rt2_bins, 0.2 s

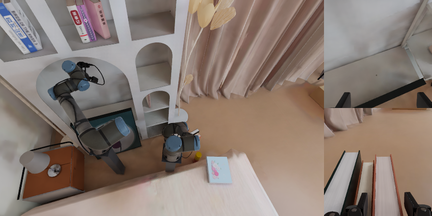R 402 -578 246, 52 -74 -44, -82 -58 0, 53. L 373 375 1215, 46 1 -89, 2 -100 0, 88. Camera -476 -264 2142, 57 5 -82, 9 -100 0

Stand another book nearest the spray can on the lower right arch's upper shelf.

0 128 128 128 128 128 128 219 128 128 128 128 128 128 0
